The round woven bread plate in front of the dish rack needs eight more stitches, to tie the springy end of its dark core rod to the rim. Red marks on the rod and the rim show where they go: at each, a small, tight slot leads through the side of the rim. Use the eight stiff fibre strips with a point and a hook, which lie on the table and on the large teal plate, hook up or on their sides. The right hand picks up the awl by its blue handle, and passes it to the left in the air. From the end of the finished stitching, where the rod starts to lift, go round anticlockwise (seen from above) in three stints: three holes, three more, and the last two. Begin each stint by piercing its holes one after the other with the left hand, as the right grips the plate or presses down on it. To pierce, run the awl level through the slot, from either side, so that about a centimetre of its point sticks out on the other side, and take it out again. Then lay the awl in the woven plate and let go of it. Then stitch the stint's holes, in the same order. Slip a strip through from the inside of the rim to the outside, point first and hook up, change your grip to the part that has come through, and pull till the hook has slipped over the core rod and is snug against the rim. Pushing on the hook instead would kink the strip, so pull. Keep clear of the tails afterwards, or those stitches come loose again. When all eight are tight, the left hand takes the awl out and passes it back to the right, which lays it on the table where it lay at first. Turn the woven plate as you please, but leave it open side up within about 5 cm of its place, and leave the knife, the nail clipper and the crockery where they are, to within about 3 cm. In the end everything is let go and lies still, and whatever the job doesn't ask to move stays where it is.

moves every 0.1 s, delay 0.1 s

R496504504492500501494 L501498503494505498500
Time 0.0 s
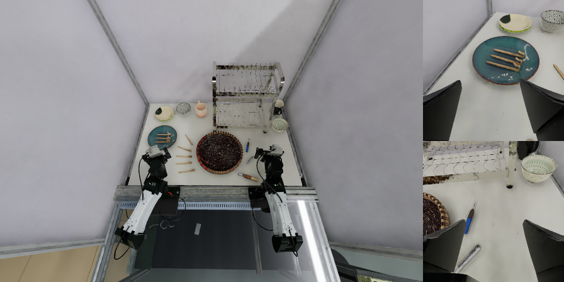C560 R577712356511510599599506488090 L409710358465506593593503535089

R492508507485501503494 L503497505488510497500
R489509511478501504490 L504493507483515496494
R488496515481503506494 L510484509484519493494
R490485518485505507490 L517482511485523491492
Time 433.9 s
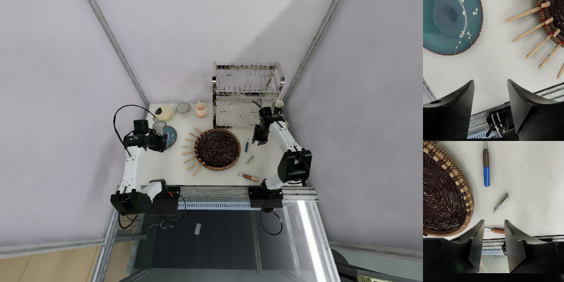C560 R563711365494597523595513470031 L422697357522583551592499461050

hold
hold
hold
hold
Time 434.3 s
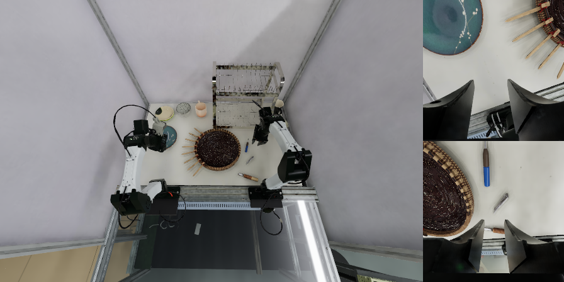C560 R563711365494597523595513470031 L422697357522583551592499461050

hold
hold
hold
hold
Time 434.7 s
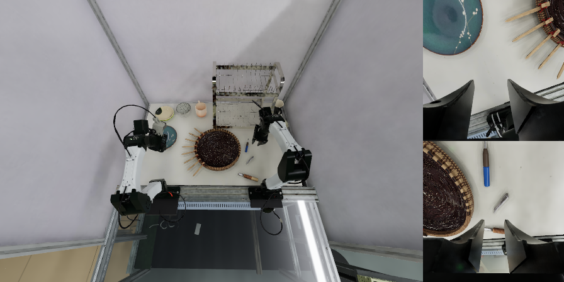C560 R563712365494597523595512470031 L422697357522583551592499461050

done
